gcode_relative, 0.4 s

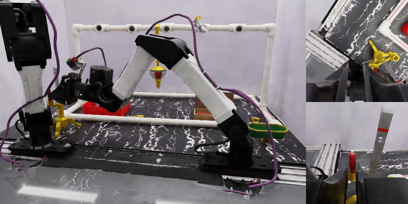R 118 324 158, 5 98 17, 100 -5 1, 12. L 139 426 260, 44 35 -83, 61 -79 -1, 29. Camera -589 -155 383, 94 15 -31, 16 -99 0

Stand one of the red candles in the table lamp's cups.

T1 G91 G1 X0.1 Y0.4 Z-4.9 A0.0 B0.0 C0.0 S0.0
T2 G91 G1 X0.0 Y0.0 Z0.0 A0.0 B0.0 C0.0 S29.6
